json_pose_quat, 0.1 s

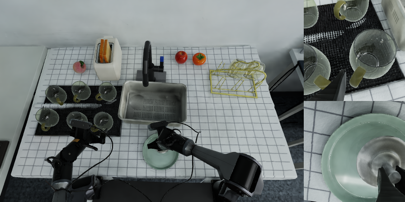R 181 -27 81, 8 4 -100, 23 -97 -2, 13. L 234 286 147, 69 -15 -71, -20 -98 1, 100. Camera 9 -1 937, 42 3 -91, 3 -100 -2
{"right": {"position": [0.181, -0.027, 0.081], "rotation": [0.013, -0.992, -0.117, -0.043], "gripper": 0.013}, "left": {"position": [0.234, 0.286, 0.147], "rotation": [0.042, 0.921, -0.093, 0.377], "gripper": 0.100}}

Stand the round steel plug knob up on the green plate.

{"right": {"position": [0.173, -0.021, 0.063], "rotation": [0.011, -0.991, -0.126, -0.043], "gripper": 0.000}, "left": {"position": [0.237, 0.286, 0.145], "rotation": [0.047, 0.921, -0.105, 0.372]}}
